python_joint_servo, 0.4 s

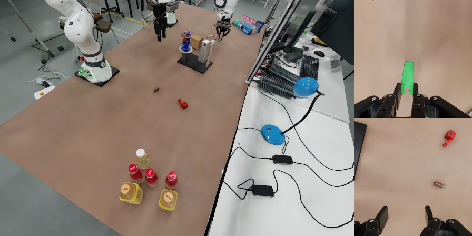R joints 34 -21 5 -140 -11 123 39, 365 -282 291, 14 -13 -98, 10 -98 15, 64. L joints -14 31 1 -110 -2 142 76, 618 396 68, 1 -1 -100, -100 -7 -1, 22. Camera 834 -1081 767, -20 53 -83, 89 44 6
right.servo_j([0.599, -0.366, 0.081, -2.452, -0.197, 2.139, 0.674])
right.gripper.move(0.064)
left.servo_j([-0.246, 0.543, 0.025, -1.913, -0.028, 2.473, 1.318])
left.gripper.move(0.022)

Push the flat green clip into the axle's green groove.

right.servo_j([0.642, -0.400, 0.143, -2.498, -0.278, 2.181, 0.623])
left.servo_j([-0.308, 0.410, -0.006, -1.991, 0.016, 2.405, 1.317])
left.gripper.move(0.000)
